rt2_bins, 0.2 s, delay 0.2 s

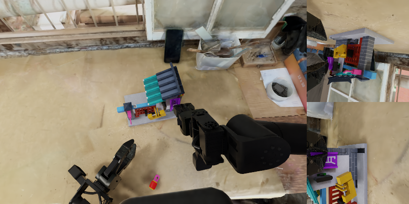R 399 -99 134, 68 9 -73, -13 99 1, 3. L 282 78 81, 79 -61 -10, 17 5 98, 45. Camera 164 16 718, 40 -3 -91, -7 -100 0

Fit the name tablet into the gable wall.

0 128 128 128 128 128 128 255 128 128 128 128 128 128 132
